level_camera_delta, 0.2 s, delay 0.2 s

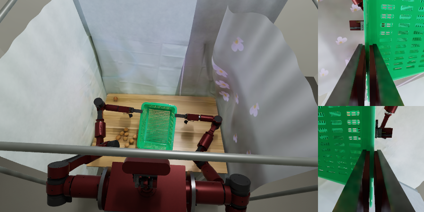R 145 1176 614, -99 5 13, -11 -87 -48, 3. L -111 1176 645, 99 1 -12, 5 88 48, 3. Camera 1393, 1 86 51, 100 -2 0

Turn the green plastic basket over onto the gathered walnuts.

R499475499520499498497 L499476499520500497497
